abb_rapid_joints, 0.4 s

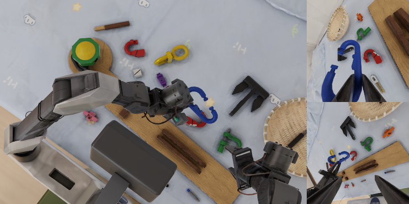R joints 14 86 -81 51 19 53, 303 -204 239, 12 46 -88, -58 -69 -43, 67. L joints -46 119 -82 0 13 78, 390 -19 125, 47 -41 -78, -77 25 -59, 16. Camera 167 -38 1190, 15 11 -98, 58 -82 0
T_ROB_R: MoveAbsJ [14.5,86.4,-80.7,51.5,18.8,53.0], vmax, fine, tool0;
T_ROB_R: g_MoveTo 67.3;
T_ROB_L: MoveAbsJ [-45.6,118.7,-81.9,-0.5,12.6,77.6], vmax, fine, tool0;
T_ROB_L: g_MoveTo 15.7;

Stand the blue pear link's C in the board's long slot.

T_ROB_R: MoveAbsJ [12.5,94.3,-89.5,56.5,32.7,78.8], vmax, fine, tool0;
T_ROB_R: g_MoveTo 51.0;
T_ROB_L: MoveAbsJ [-55.9,111.1,-68.2,-13.5,24.7,101.1], vmax, fine, tool0;
T_ROB_L: g_MoveTo 0.0;
